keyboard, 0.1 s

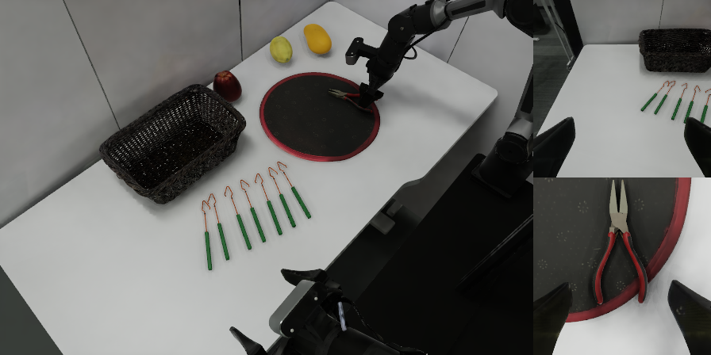R 262 788 779, -17 98 6, 42 1 91, 88. L 2 588 178, -68 47 57, 65 3 76, 100. Camera 839, 1 84 55, 100 -1 0

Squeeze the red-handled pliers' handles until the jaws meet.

R> f4 x1
